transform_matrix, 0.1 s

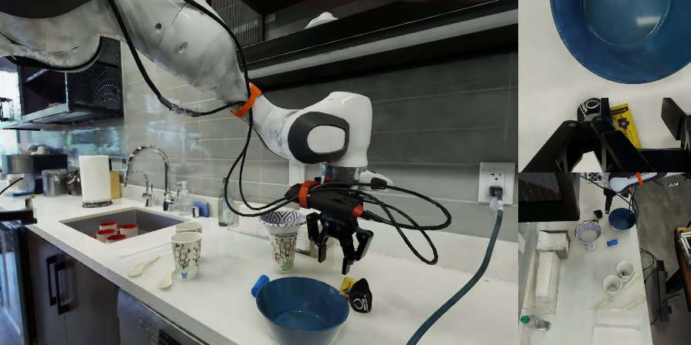R 602 -200 115, 6 11 -99, 7 99 11, 55. Camera 113 -433 359, 74 67 -9, 67 -74 -1
matrix: -0.996 0.071 0.063 0.602 0.077 0.991 0.106 -0.200 -0.054 0.110 -0.992 0.115; gripper: 0.055

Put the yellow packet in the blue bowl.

matrix: -0.988 -0.153 0.007 0.697 -0.153 0.988 0.030 -0.175 -0.011 0.028 -1.000 0.088; gripper: 0.060
